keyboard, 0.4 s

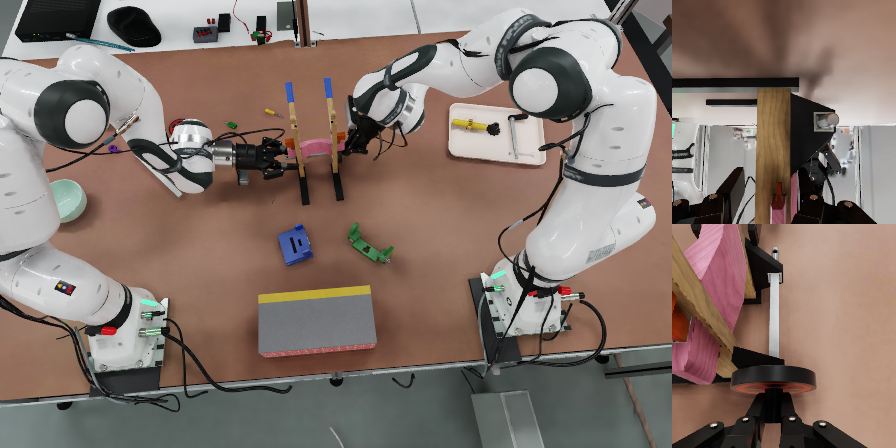R 21 1006 723, -52 85 -5, -14 -2 99, 17. L -135 960 657, 96 26 11, -12 1 99, 47. Camera 1050, -1 91 42, 100 1 0

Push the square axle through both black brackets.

R> x17 L> x1
